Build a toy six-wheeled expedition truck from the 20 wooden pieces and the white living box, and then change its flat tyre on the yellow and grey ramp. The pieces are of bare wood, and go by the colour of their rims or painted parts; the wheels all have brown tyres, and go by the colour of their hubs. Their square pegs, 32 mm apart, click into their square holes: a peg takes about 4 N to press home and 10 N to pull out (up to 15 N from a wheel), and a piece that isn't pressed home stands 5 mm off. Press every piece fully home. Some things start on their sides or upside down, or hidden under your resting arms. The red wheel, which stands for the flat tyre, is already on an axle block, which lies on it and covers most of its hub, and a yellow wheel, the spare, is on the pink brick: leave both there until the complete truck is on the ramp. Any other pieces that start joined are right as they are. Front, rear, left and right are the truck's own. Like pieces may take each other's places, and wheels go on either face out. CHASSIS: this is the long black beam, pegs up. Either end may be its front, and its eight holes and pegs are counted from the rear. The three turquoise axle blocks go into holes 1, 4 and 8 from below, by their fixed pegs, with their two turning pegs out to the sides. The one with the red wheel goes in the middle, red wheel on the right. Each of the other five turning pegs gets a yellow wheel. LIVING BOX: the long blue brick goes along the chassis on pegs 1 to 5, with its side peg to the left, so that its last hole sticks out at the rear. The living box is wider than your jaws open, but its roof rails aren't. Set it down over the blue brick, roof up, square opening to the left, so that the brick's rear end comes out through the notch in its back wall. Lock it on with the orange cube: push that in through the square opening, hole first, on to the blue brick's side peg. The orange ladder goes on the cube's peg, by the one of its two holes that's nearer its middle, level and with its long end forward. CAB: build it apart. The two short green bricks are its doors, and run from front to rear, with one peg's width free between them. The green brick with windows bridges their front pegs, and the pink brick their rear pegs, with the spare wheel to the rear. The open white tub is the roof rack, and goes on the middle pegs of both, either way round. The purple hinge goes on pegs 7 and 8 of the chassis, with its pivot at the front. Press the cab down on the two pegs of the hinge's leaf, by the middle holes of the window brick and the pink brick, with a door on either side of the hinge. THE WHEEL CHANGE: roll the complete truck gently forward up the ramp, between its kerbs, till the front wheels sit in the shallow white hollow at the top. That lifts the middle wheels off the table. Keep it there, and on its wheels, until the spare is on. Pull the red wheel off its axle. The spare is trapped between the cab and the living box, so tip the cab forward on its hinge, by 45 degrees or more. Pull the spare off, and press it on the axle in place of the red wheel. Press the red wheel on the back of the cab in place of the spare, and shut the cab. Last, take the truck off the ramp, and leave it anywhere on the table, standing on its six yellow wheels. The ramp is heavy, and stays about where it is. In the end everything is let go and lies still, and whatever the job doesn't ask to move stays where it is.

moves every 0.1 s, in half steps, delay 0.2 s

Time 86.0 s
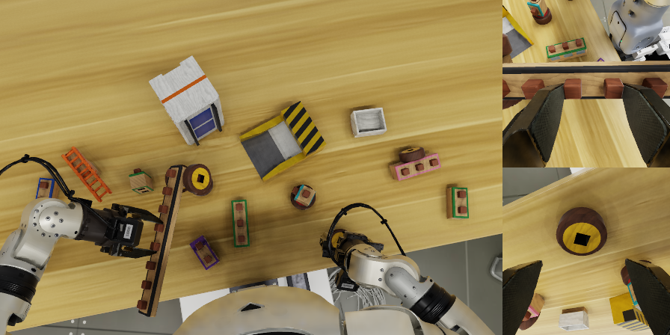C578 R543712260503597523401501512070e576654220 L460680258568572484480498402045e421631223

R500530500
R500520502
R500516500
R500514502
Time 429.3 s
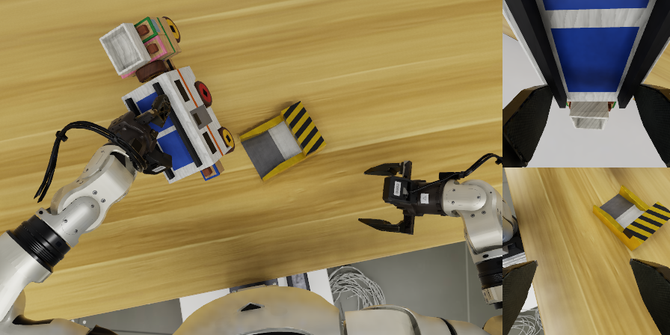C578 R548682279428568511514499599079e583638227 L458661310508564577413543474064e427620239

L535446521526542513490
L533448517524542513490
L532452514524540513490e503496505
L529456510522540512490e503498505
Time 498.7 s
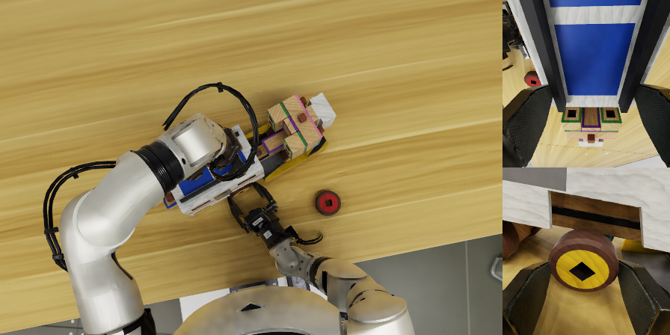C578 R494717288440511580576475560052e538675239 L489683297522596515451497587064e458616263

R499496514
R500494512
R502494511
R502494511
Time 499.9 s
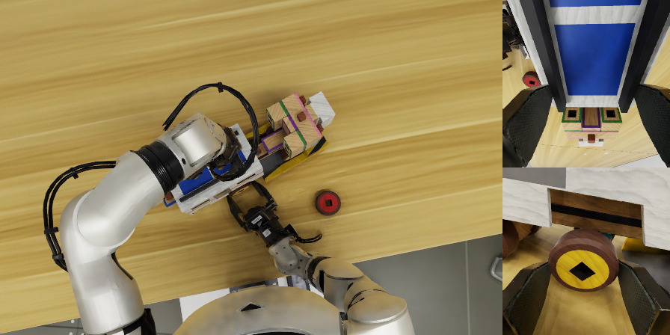C578 R493717289441511580576476560052e536675240 L489683298521596516451496587064e458616263

R502494509
R502494509
R500494508
R502494509
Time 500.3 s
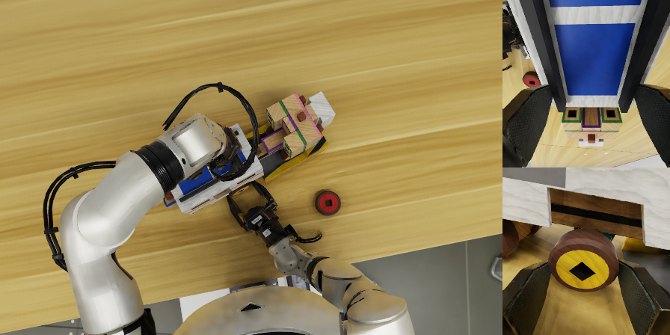C578 R493717289440511580576476560052e536675240 L489683298521596516451496587064e458616263

R502494509
R509494496
R516496481
R522496461
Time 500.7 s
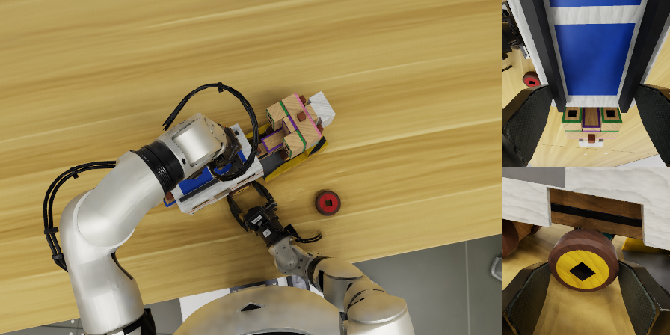C578 R494717289441511580576476560052e537675239 L489683298521596516451496587064e458616263

R523504443500498498490
R531500463
R533496486
R533496500498496498490
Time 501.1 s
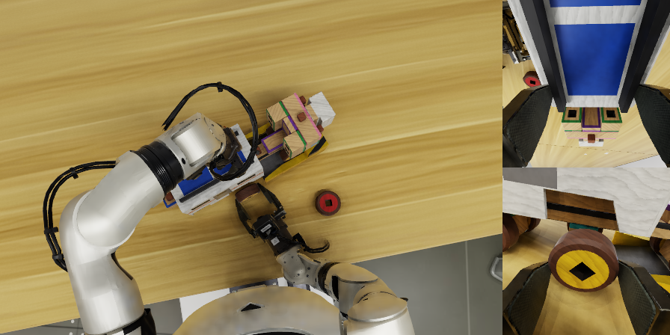C578 R499716284443509582578475557052e543675238 L489683297521596515451497587064e458616263

R519500498
R517502497
R519502498
R520502500
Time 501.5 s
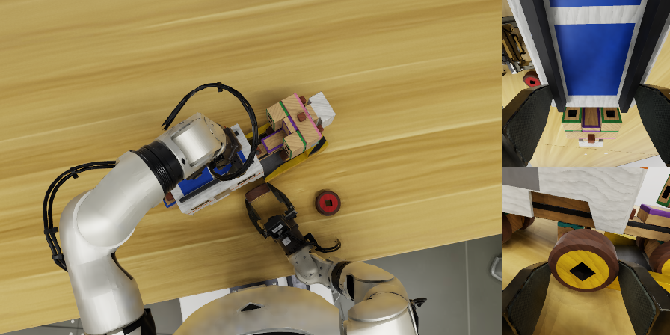C578 R503714285442509581577474558052e549674239 L489683297521596515451497587064e458616263

R518502499
R518502499
R518500499
R518500501
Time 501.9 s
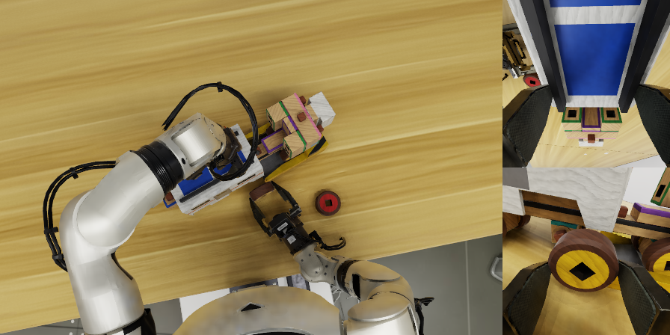C578 R506714286441509580577474559052e551673239 L489683297521596515451497587064e458616263

R515502499
R509502498
R507504497
R507504497
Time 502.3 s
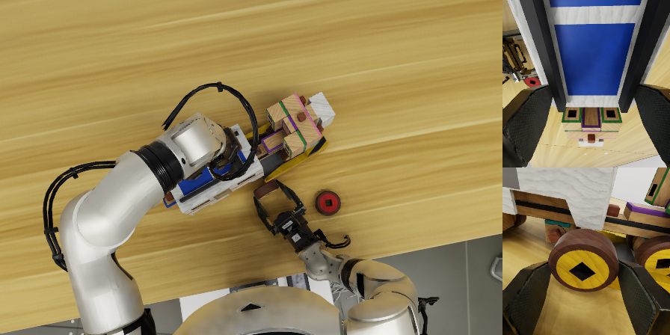C578 R508713286441509580577475559052e552672239 L489683297521596515451497587064e458616263

R507504497
R507504497
R505504497
R505502497
R505502497
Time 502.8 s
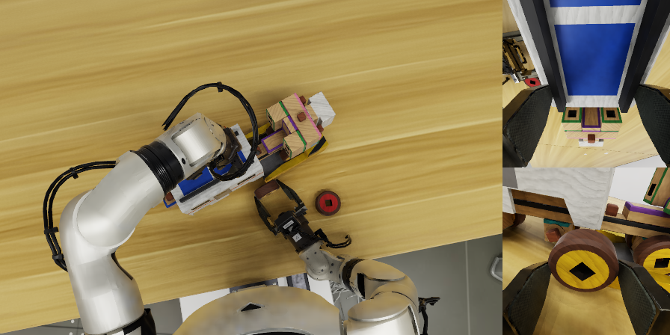C578 R508714286441510580577475559052e552672239 L489683297521596515451497587064e458616263

hold
hold
hold
hold
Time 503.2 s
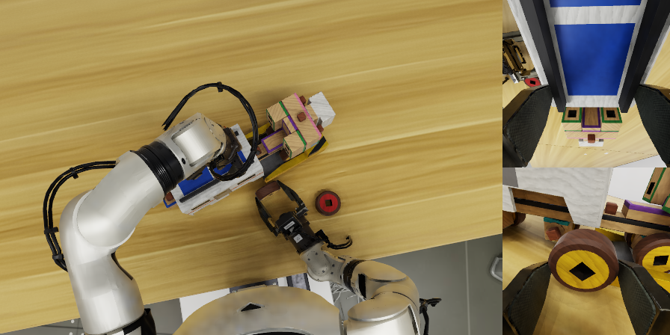C578 R509714286441510580577475559052e552673239 L489683297521596516451497587064e458616263

R488504498490498510490
R477506494479498523490
R471506492474498532490
R471506492473498534490
R471506494474498532490
R473506495474500532490
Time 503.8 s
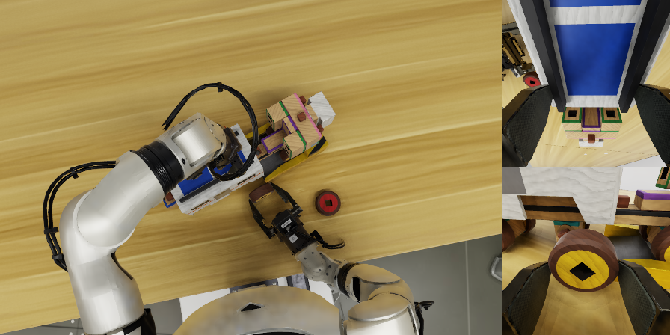C578 R504715285439512578578492562052e550673238 L489683297521596516451497587064e458616263

R472504499476500530490
R475504503479500524490
R483502505487500516490
R486502508493500507490
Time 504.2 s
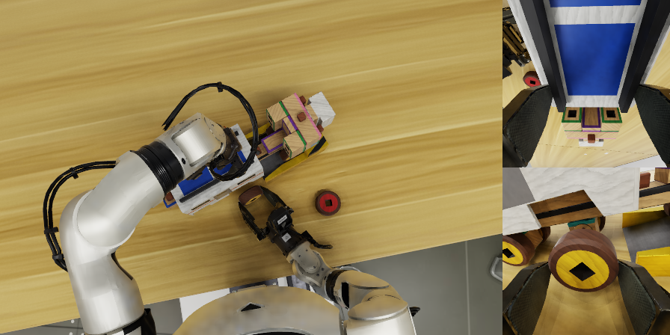C578 R498717284436512576576519562052e546675236 L489683297521596516451497587064e458616263

R488498512
R487498514
R487498514
R489498514
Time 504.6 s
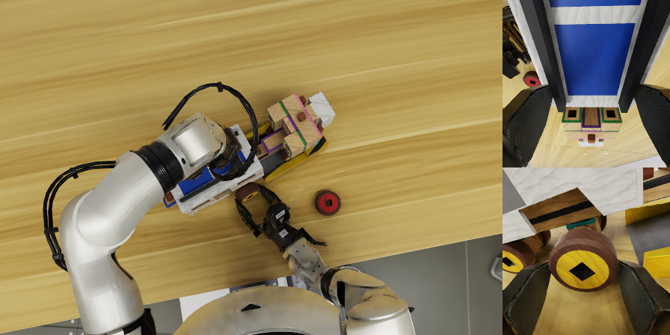C578 R497717286436513576576523561052e544675236 L489683297521596516451497587064e458616263

R487498516
R490498510
R493500505
R496498501
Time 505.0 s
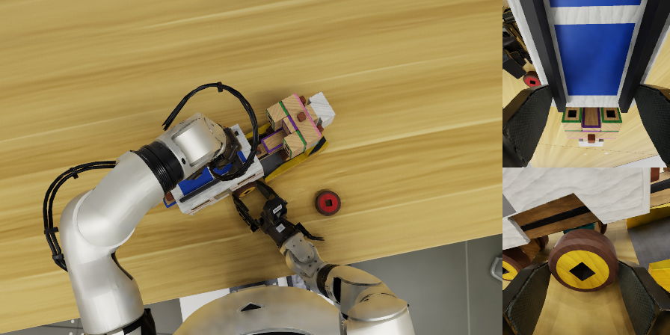C578 R496717288436513576576523561052e543675237 L489683297521596516451497587064e458616263

R496498501
R494496501
R494496501
R496496501
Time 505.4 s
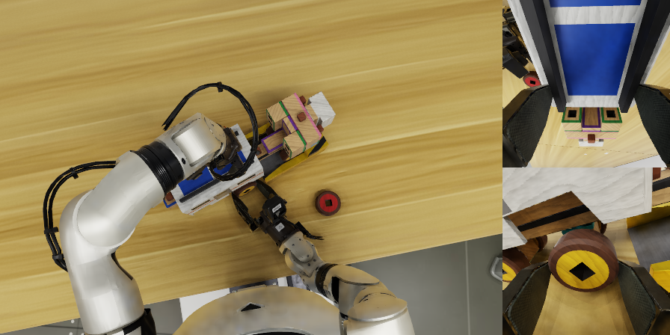C578 R496718288436514576576523560052e542675237 L489683297521596516451497587064e458616263

R496498501
hold
hold
hold
